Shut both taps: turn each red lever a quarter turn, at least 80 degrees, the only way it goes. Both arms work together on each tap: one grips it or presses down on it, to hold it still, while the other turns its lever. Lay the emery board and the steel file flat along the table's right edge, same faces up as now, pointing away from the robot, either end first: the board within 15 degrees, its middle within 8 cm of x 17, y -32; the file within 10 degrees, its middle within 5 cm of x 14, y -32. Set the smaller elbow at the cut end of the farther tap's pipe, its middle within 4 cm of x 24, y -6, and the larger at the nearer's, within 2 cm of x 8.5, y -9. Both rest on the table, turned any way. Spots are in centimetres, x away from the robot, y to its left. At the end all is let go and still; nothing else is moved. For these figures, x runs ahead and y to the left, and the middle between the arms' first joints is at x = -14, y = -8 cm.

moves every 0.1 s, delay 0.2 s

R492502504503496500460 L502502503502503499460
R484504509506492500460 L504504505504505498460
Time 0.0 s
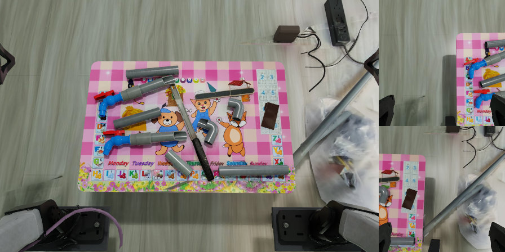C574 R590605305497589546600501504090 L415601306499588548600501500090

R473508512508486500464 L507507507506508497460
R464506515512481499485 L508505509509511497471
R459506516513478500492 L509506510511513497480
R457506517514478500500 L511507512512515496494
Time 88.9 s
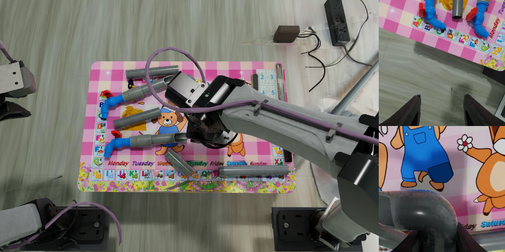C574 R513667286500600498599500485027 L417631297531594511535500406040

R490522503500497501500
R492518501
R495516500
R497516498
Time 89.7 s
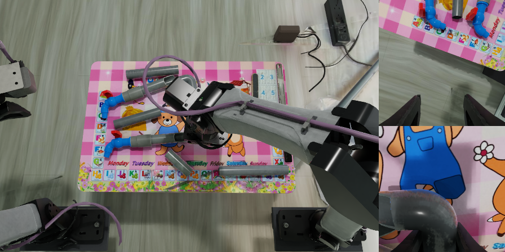C574 R511675288499600499599501488027 L417631297531594511535500406040

R498511497
R498509497
R498509497
R498509497
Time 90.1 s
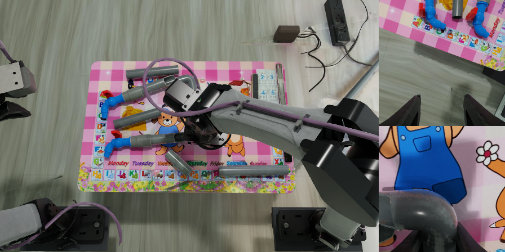C574 R511677288500600498599500488027 L417631297531594511535500406040

R498509497
R499507497
R499504498
hold
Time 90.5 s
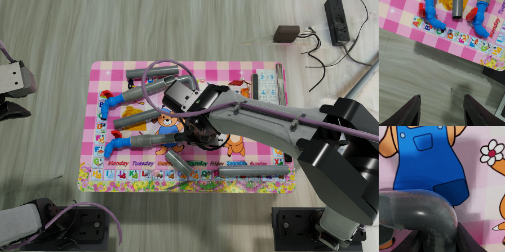C574 R511678287501600498599499489027 L417631297531594511535500406040

hold
R500500499500500500515
R500500499500501500515
R500500499500501500510
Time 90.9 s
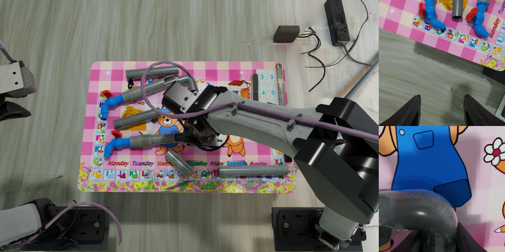C574 R510679287501600498599499489029 L417631297531594511535500406040

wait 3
R500490500
R500481500
R500463501
R499445502500500501500
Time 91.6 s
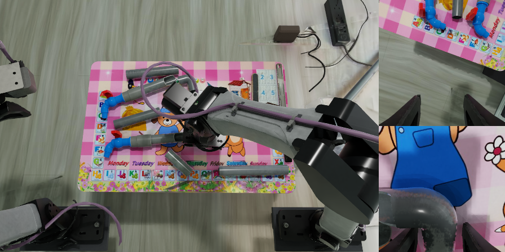C574 R511679287501600498599498490041 L417631297531594511535500406040

R504430505502499502500
R513424505503498503500
R532434499504491500530
R546446496505485498530
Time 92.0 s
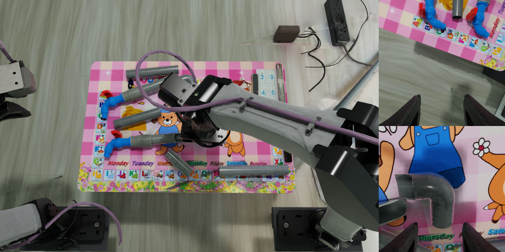C574 R510667287501600498599499490041 L417631297531594511535500406040

R555452497507480498516
R559456496508477498500
R556456500510476499500
R551456502511475500500
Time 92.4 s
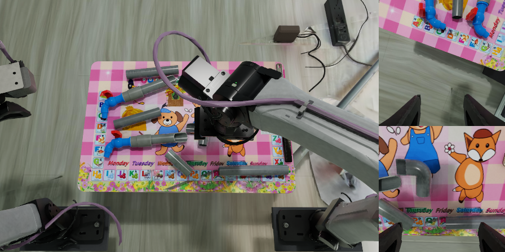C574 R521650287498600503600502502070 L417631297531594511535500406040

R534470502508481499500
R519484501505487498500
R509495499502492498500
R505498500501496499500
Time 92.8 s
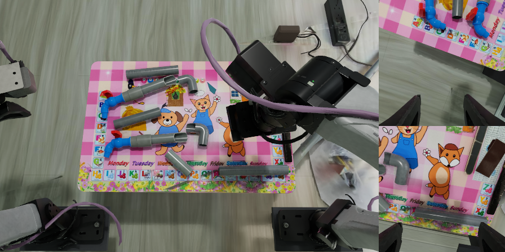C574 R535639287495599512598502520070 L417631297531594511535500406040

R504497500
R504496501
R503496501
R502496500
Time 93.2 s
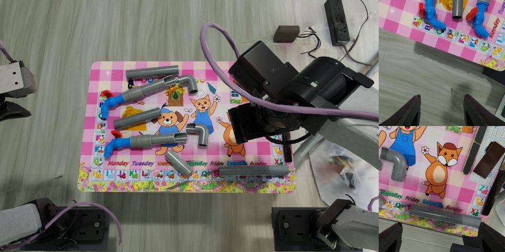C574 R536639287496599512597501525070 L417631297531594511535500406040

R502496500
R502497501
R501499501
hold
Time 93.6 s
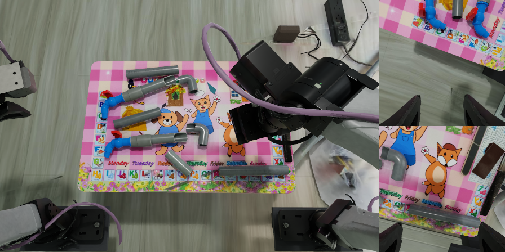C574 R536638287496599513596501526070 L417631297531594511535500406040

hold
hold
hold
hold
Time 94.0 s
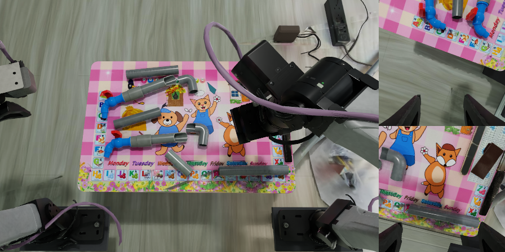C574 R537638287496599513597501526070 L417631297531594511535500406040

hold
hold
hold
hold
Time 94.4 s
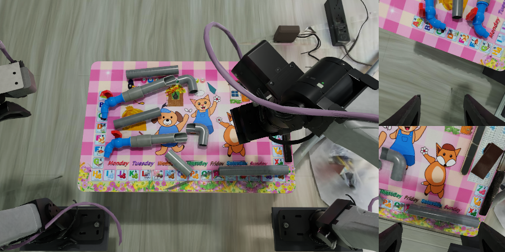C574 R537638287496599513597501526070 L417631297531594511535500406040

hold
hold
hold
hold
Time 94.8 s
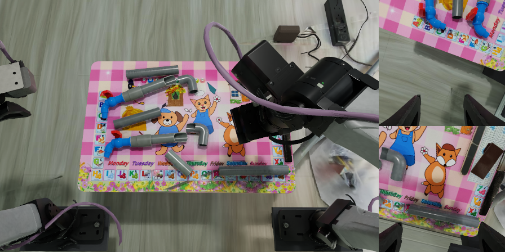C574 R537638287496599513597501526070 L417631297531594511535500406040

done
